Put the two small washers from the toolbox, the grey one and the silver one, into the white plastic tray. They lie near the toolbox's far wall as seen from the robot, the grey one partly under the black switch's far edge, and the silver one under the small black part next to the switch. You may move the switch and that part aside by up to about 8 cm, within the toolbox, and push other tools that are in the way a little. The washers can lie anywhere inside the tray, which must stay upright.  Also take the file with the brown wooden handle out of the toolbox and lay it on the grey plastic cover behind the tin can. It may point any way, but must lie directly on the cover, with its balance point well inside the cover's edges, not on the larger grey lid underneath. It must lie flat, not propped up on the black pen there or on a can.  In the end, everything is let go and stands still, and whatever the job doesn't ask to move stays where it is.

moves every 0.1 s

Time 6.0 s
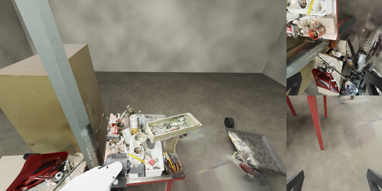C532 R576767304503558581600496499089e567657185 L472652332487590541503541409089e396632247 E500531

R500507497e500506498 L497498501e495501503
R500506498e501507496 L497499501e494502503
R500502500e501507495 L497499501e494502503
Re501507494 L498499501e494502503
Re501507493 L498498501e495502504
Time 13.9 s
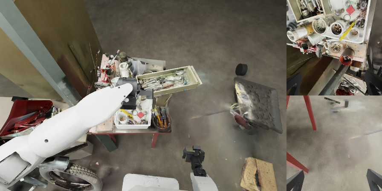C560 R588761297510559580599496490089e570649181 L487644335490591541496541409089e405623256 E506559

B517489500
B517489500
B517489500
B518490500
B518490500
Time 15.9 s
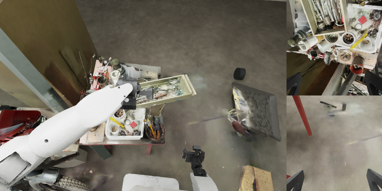C559 R579763301510559580599496490089e561650184 L478646338490591541496541409089e396625260 E506559

B518490500
B518490500
B518490500
B518490500
B518490500
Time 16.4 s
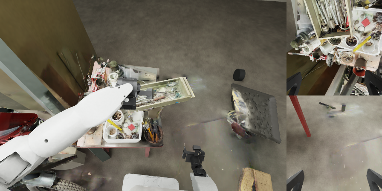C559 R585760299510559580599496491089e567648183 L484643336490591541496541409089e402622257 E506559

B517489500
B517489500
B517489500
B518490500
B518490500
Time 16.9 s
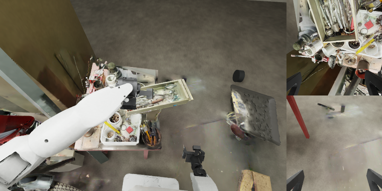C559 R588763299510559580599496490089e569651183 L487646337490591541496541409089e404625258 E506559

B518490500
B518490500
B518490500
B518490500
B518490500
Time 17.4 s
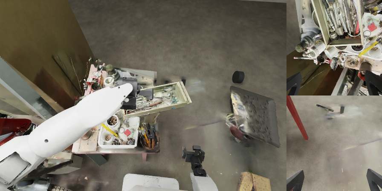C559 R582758304509559580600496491089e565646188 L481641341490591541497541409089e399620261 E506559

B518490500
B518490500
B518490500
B518489500
B517489500
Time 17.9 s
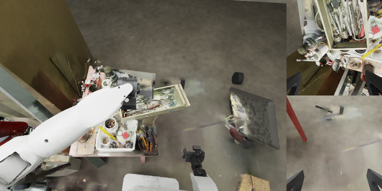C560 R586763299510559580599496490089e567650183 L485646337490591541496541409089e402625258 E506559

B517489500
B517490500
B518490500
B518490500
B518490500
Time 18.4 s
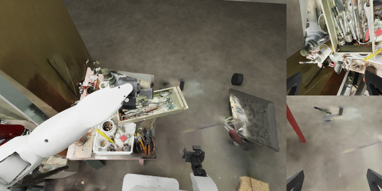C559 R584761303510559580599496490089e565648187 L483644341490591541496541409089e400623262 E506559

B518490500
B518490500
B518490500
B518490500
B518490500
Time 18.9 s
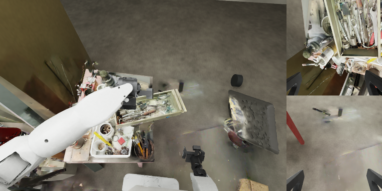C559 R583764299510559580599496490089e564651183 L482647338490591541496541409089e399626259 E506559

B518490500
B517489500
B517489500
B517489500
B518490500
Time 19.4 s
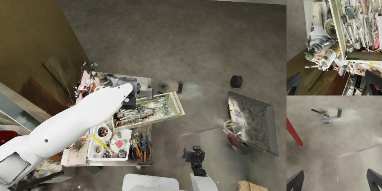C559 R586759299509559580600496491089e569647182 L484642336490591541497541409089e403621256 E506559

B518490500
B518490500
B518490500
B513492500
B509495500
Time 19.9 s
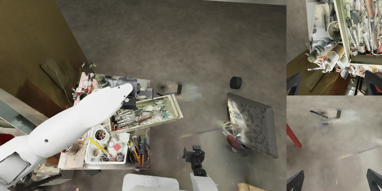C559 R580758297510559580599496490089e561646181 L480641335490591541495541409089e397620257 E506559

B505497500
hold
hold
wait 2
L504514501496498499489
L508528503492495497489
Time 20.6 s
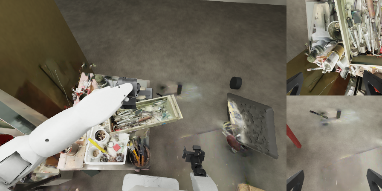C559 R580758297510559580599496490089e561646181 L479644336490591539498539408081e398621257 E506559

L511538503489494496493
L512526499492497497500
L510524500493497497487
L510528502492495496487
L509537504490494496493e533522489
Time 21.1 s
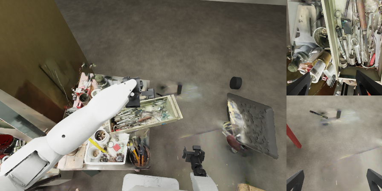C559 R580758297510559580599496490089e561646181 L483658338492597524508525403064e407628255 E506559

L510525500493497497500e528518489
L513527496492497497488
L513531498491496497488
L509537504489494496492e533514494
L507522504493496497500e529513493
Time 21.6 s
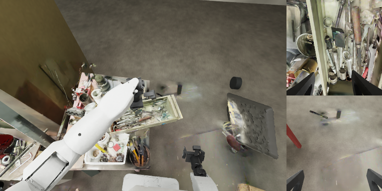C559 R580758297510559580599496490089e561646181 L486673339496599510517510402051e420635252 E506559

L512524499494498497491
L513528496493498497491
L508531499493497498495
L505521501496498499500e522507493
L503515501e521507491
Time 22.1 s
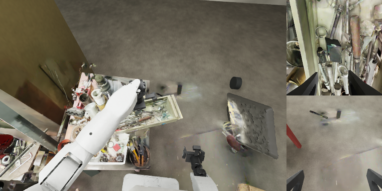C559 R580758297510559580599496490089e561646181 L489684340499600501521501402042e430639250 E506559

L504514499
L504515496
L502512497
L501509499e513504492
L501508499e515505491
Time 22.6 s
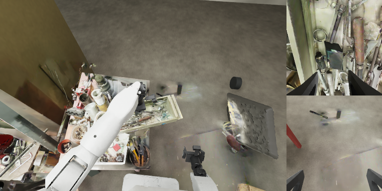C559 R580758297510559580599496490089e561646181 L489689340499600501521501402042e434641247 E506559

L504509498
L504509496
L501507498
L501504499e509502495
L501501499e508501496
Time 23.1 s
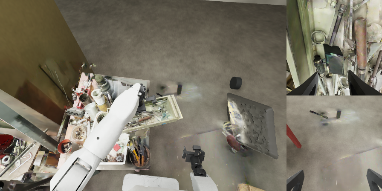C559 R580758297510559580599496490089e561646181 L489692340499600501521501402042e438643244 E506559

L503501498
L502500498
hold
hold
L504507499499500499500
L507514499
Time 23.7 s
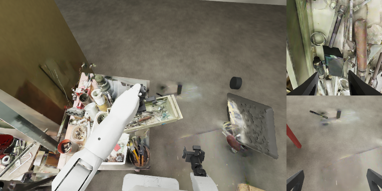C559 R580758297510559580599496490089e561646181 L490694339499600501521501402042e440643243 E506559

L508517498499499499500
L507515498e520503492
L504512499e519503491
L504510499
L505505497500500499476
